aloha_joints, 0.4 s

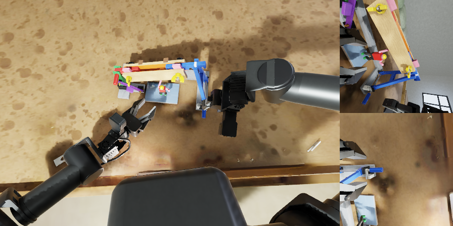R joints 71 -122 -51 -118 16 -14 52, 378 -190 134, 12 15 -98, 22 96 17, 49. L joints -11 53 -55 -117 39 -3 12, 414 50 128, 72 -68 -17, -69 -73 1, 46. Camera 146 -2 848, 30 -4 -95, -11 -99 0
[-0.189, 0.923, -0.961, -2.038, 0.676, -0.053, 0.208, 0.44, 1.238, -2.122, -0.882, -2.063, 0.282, -0.249, 0.915, 0.46]

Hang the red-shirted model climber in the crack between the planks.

done
